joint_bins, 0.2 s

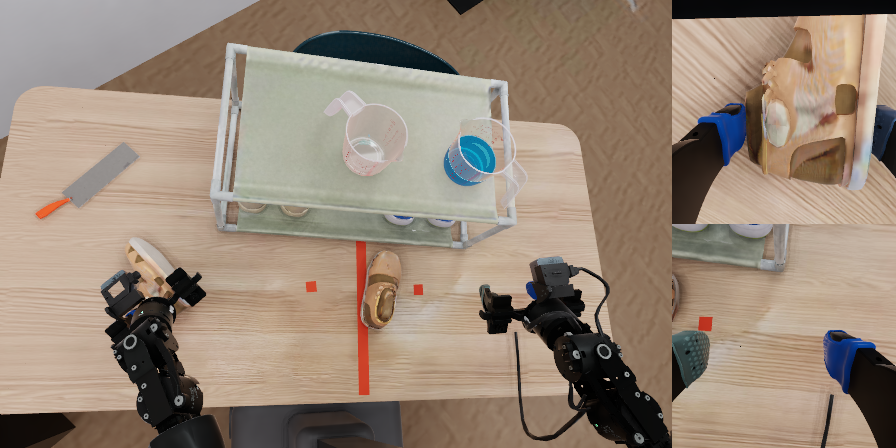R joints -18 54 -6 115 45 -22 -37, 248 -209 155, 55 4 -83, 7 -100 0, 77. L joints -3 -25 -16 62 -43 8 42, 253 357 38, 42 13 -90, 64 -74 19, 76. Camera 155 199 864, 27 -17 -95, -2 -99 17

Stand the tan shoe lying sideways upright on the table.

128 128 128 128 128 128 128 206 133 126 125 139 127 132 135 92
